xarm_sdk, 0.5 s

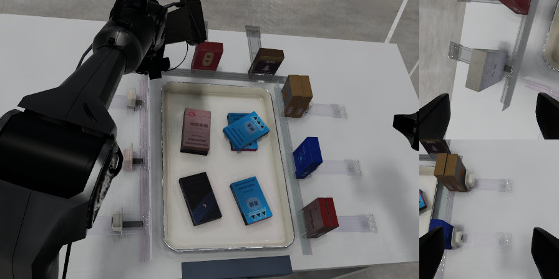R 275 -285 250, 63 5 -77, 6 -100 -2, 73. L 487 144 151, 56 -15 -82, -83 -21 -52, 72. Camera -8 199 719, 45 -23 -87, -9 -97 21
right.set_servo_cartesian([275.3, -284.9, 250.3, -178.4, -39.3, 2.2])
right.set_gripper_position(618)
left.set_servo_cartesian([487.5, 144.2, 151.4, -147.5, -13.8, -84.1])
left.set_gripper_position(609)

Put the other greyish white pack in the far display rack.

right.set_gripper_position(607)
left.set_servo_cartesian([441.8, 175.1, 104.0, -162.1, 0.3, -86.2])
left.set_gripper_position(601)
